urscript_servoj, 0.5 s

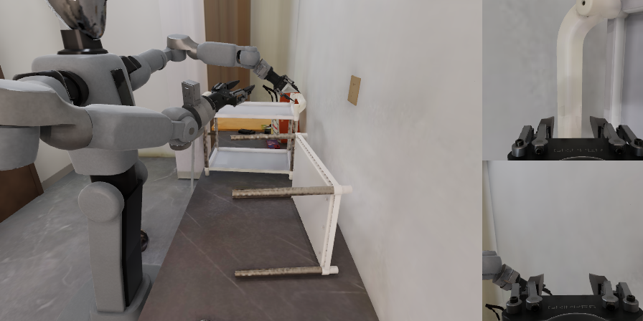R joints -150 -31 99 126 90 29 7, 475 23 516, 56 79 24, 83 -54 -15, 58. L joints 118 22 -74 -81 -12 13 33, 706 506 388, 79 7 -61, -61 3 -79, 46. Camera 514 -856 646, -5 91 -41, 100 6 0
servoj([-2.6264, -0.5350, 1.7256, 2.1973, 1.5649, 0.4978, 0.1163]) # right
rq_move(110) # right
servoj([2.0584, 0.3893, -1.2882, -1.4082, -0.2069, 0.2186, 0.5798]) # left
rq_move(139) # left

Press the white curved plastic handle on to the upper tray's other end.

rq_move(109) # right
servoj([1.7214, 0.1307, -1.3016, -1.6810, 0.0084, 0.2749, 0.9132]) # left
rq_move(140) # left
